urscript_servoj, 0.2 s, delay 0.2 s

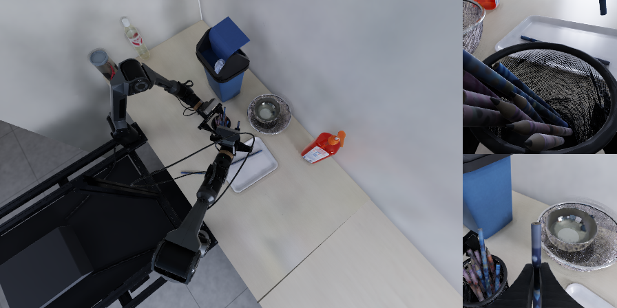R joints 41 86 -49 -1 -7 -1, 376 -57 224, 75 48 -44, 55 -83 2, 7. L joints -5 122 -57 81 -60 -29, 373 64 67, 23 -88 -41, -97 -26 0, 86. Camera 191 -265 911, 16 21 -97, 79 -61 0
servoj([0.7228, 1.4954, -0.8592, -0.0217, -0.1259, -0.0181]) # right
rq_move(238) # right
servoj([-0.0843, 2.1375, -0.9873, 1.4169, -1.0389, -0.4975]) # left
rq_move(36) # left

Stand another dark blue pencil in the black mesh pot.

servoj([0.8430, 1.6002, -0.9691, -0.0408, -0.3112, 0.0058]) # right
rq_move(255) # right
rq_move(77) # left
